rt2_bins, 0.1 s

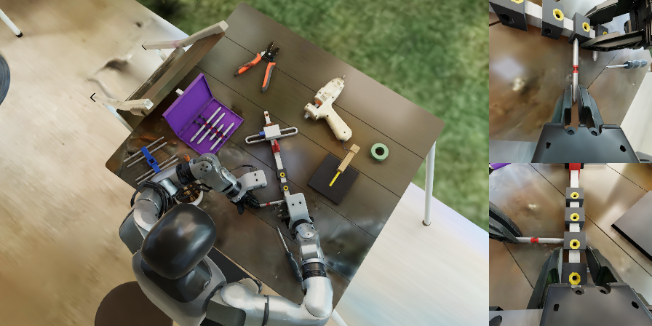R 318 -99 15, 43 57 -70, 78 -62 -3, 33. L 261 -22 17, 17 -64 -75, -58 -68 45, 7. Camera 51 -151 1237, 23 19 -96, 61 -79 -1

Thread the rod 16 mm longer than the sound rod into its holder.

0 128 128 128 128 128 128 154 128 128 128 128 128 128 255
